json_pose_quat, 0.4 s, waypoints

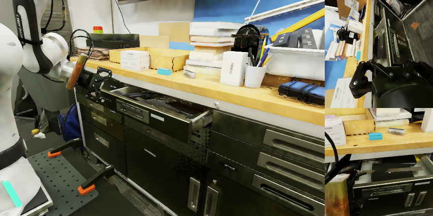R 426 184 295, 61 -68 -39, -53 1 -85, 88. Camera 6 -491 535, 67 64 -38, 69 -72 1
{"arm": {"position": [0.426, 0.184, 0.295], "rotation": [0.092, -0.447, 0.705, -0.543], "gripper": 0.088}}

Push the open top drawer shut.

{"arm": {"position": [0.431, 0.218, 0.271], "rotation": [0.124, -0.463, 0.687, -0.546]}}
